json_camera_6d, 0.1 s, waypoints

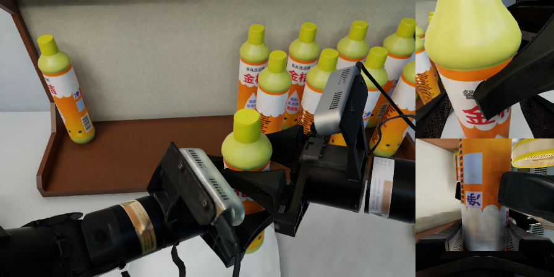R 40 26 391, -87 -14 46, -44 64 -63, 46. L 52 60 421, 85 -21 48, 50 63 -60, 76. Camera 550, -1 -69 -72
{"right": {"position": [0.040, 0.026, 0.391], "rotation": [0.207, 0.757, 0.620, -0.438, 0.638, -0.633], "gripper": 0.046}, "left": {"position": [0.052, 0.060, 0.421], "rotation": [0.180, -0.746, -0.641, 0.495, 0.632, -0.596], "gripper": 0.076}}

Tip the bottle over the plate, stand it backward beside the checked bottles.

{"right": {"position": [0.038, 0.018, 0.379], "rotation": [0.175, 0.743, 0.646, -0.427, 0.648, -0.630], "gripper": 0.001}, "left": {"position": [0.049, 0.071, 0.431], "rotation": [0.217, -0.766, -0.605, 0.512, 0.617, -0.598], "gripper": 0.078}}
